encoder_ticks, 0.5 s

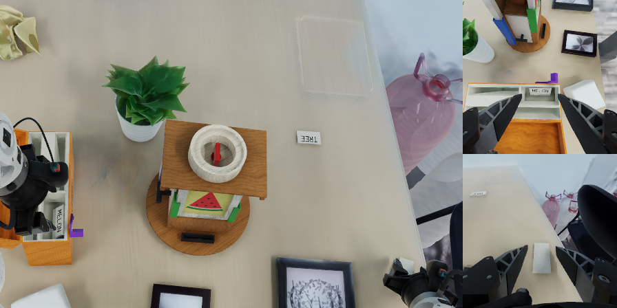R joints -108 -98 132 -117 -15 45 31, 329 -437 24, 71 -24 -67, -32 -95 0, 52. L joints 131 60 -88 -90 -75 -15 -48, 419 279 176, 0 -35 -94, -100 -1 0, 66. Camera 11 193 1170, 45 -21 -87, -9 -98 19
825,934,3546,713,1879,2561,2405,52,3538,2730,1047,1026,1200,1880,1498,66

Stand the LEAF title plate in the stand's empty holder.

821,928,3548,731,1881,2539,2401,52,3538,2730,1047,1026,1200,1880,1498,66
